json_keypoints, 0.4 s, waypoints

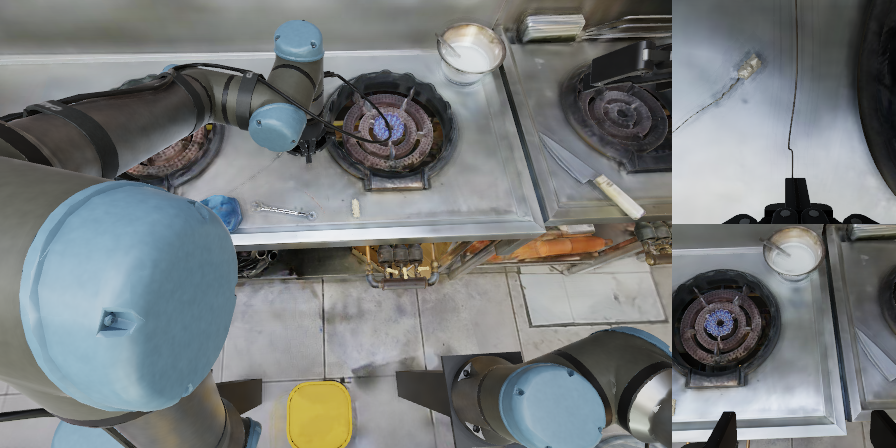R 376 -378 430, 49 -2 -87, -3 -100 0, 88. L 523 25 61, 0 0 -100, 18 -98 0, 1. Camera 70 -1 766, 37 -4 -93, -5 -100 2
{"right": {"points": [316.6, -375.3, 534.1, 377.3, -323.7, 429.4, 373.8, -431.3, 429.8]}, "left": {"points": [523.3, 25.2, 180.8, 524.9, 15.1, 60.7, 521.2, 35.6, 60.8]}}

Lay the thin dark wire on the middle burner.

{"left": {"points": [563.7, -124.0, 188.0, 564.7, -133.8, 68.0, 561.7, -114.0, 68.0]}}
